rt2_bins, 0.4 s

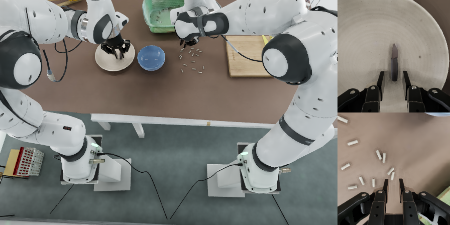R 517 -48 42, 4 12 -99, 60 79 12, 21. L 443 264 28, 0 -3 -100, 16 -99 3, 30. Camera -199 -11 923, 37 2 -93, 5 -100 0

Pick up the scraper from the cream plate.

0 128 128 120 127 128 128 196 128 128 125 127 127 128 167
